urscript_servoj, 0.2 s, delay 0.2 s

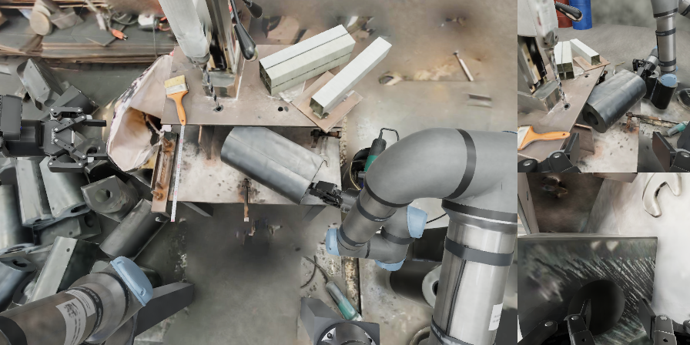R joints -91 -156 -131 57 150 44, 437 -217 58, 33 86 -39, -15 -35 -92, 57. L joints -42 -83 -121 -107 41 -222, 429 282 366, 27 -82 -50, -95 -31 0, 82. Camera 213 -112 893, 30 8 -95, 10 -99 -5
servoj([-1.5798, -2.7148, -2.2922, 0.9884, 2.6197, 0.7758]) # right
rq_move(90) # right
servoj([-0.7404, -1.4424, -2.1056, -1.8629, 0.7170, -3.8757]) # left
rq_move(15) # left

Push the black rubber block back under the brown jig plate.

servoj([-1.5623, -2.7130, -2.2710, 0.9867, 2.6185, 0.7832]) # right
rq_move(16) # left
